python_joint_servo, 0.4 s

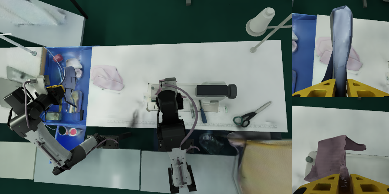R joints 10 70 103 -80 5 4, 266 -194 385, 69 5 -73, 8 -100 1, 8. L joints 31 79 110 -85 31 18, 282 303 392, 70 -17 -69, -3 -98 21, 9. Camera 137 -209 1151, 13 15 -98, 3 -99 -14
right.servo_j([0.182, 1.223, 1.791, -1.389, 0.086, 0.064])
right.gripper.move(0.008)
left.servo_j([0.547, 1.383, 1.928, -1.485, 0.546, 0.319])
left.gripper.move(0.009)

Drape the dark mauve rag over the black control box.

right.servo_j([-0.171, 1.173, 1.792, -1.404, -0.176, -0.183])
right.gripper.move(0.000)
left.gripper.move(0.000)
